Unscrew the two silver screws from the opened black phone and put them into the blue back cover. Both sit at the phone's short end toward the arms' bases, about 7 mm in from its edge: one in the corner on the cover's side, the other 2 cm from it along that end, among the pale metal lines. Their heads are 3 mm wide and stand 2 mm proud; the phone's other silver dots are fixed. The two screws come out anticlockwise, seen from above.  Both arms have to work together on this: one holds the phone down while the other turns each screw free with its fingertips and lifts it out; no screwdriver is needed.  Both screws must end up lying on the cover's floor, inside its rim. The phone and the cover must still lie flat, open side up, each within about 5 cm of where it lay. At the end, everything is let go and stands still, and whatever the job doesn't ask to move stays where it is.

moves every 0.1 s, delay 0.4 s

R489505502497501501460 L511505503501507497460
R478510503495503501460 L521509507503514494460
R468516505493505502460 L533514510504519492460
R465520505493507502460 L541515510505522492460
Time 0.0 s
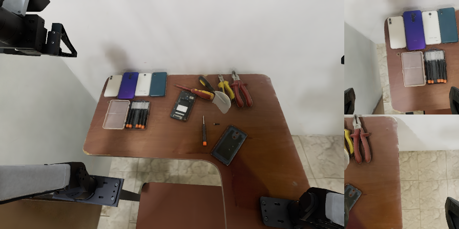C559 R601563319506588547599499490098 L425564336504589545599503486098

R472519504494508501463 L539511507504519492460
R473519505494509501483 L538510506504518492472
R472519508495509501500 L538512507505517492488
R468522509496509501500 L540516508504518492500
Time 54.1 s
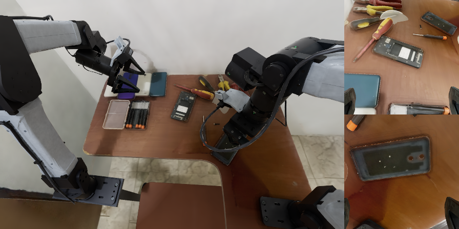C559 R548612304501600502574498567097 L469606350584553490497487401097

done
